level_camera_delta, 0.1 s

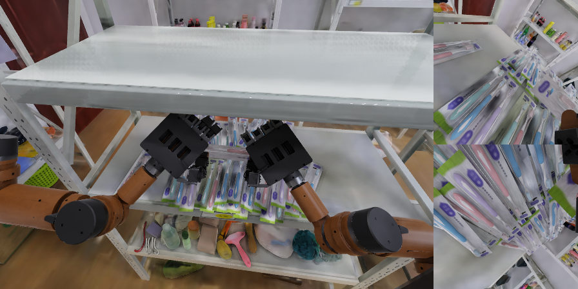R 119 467 488, 1 79 62, -11 62 -78, 0, tips -98 -84 138, -95 -108 133, -45 -73 87, -37 -90 44, -18 -109 36. L -37 427 479, 18 74 65, 13 -67 73, 46, tips -97 74 149, -101 122 149, -77 139 148, -36 90 43, -18 109 35. Base. Head -6 42. Camera 605, 0 67 74, 100 1 0

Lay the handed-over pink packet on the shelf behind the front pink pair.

R500500500500500500500t500501501i500500501m500500500r500500500l500500500 L503510509501498501499t500500500i500499500m500500500l500500499 B500500500
